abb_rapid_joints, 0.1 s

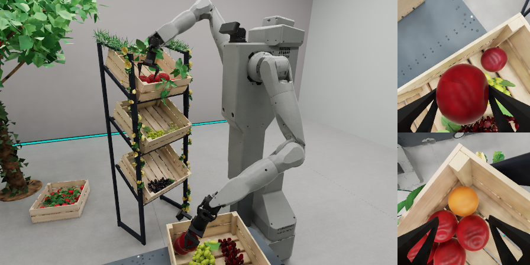R joints 14 -149 -4 111 -75 -23 39, 556 -317 1280, 28 4 -96, 93 -25 26, 89. L joints -2 32 -5 -73 -12 29 40, 518 452 659, 42 -15 -90, -55 -82 -12, 79. Camera 750 1244 1466, -31 -89 -34, -95 33 0
T_ROB_R: MoveAbsJ [13.8,-149.4,-3.5,111.4,-75.2,-22.5,38.7], vmax, fine, tool0;
T_ROB_R: g_MoveTo 89.1;
T_ROB_L: MoveAbsJ [-1.8,31.9,-5.0,-72.5,-11.6,28.6,40.0], vmax, fine, tool0;
T_ROB_L: g_MoveTo 79.3;

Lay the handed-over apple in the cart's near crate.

T_ROB_R: MoveAbsJ [17.6,-148.9,-3.9,110.9,-75.0,-21.8,35.9], vmax, fine, tool0;
T_ROB_R: g_MoveTo 89.7;
T_ROB_L: MoveAbsJ [1.2,29.6,-7.1,-65.3,-12.3,24.7,37.6], vmax, fine, tool0;
T_ROB_L: g_MoveTo 66.1;
